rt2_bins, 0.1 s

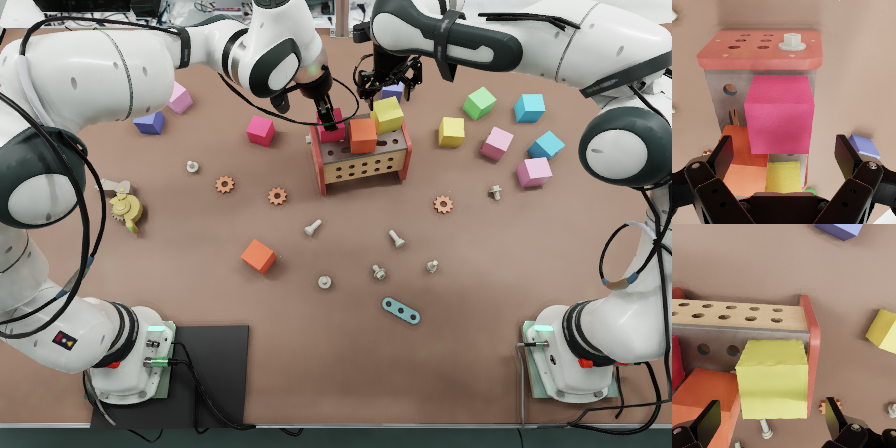R 521 -99 229, -23 -7 -97, 29 -96 1, 88. L 496 42 226, 4 -24 -97, 98 20 -1, 88. Camera -87 27 1040, 35 0 -94, 0 -100 0

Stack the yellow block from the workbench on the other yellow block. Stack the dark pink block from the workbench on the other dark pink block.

0 128 128 124 128 128 128 0 128 128 125 128 128 128 0
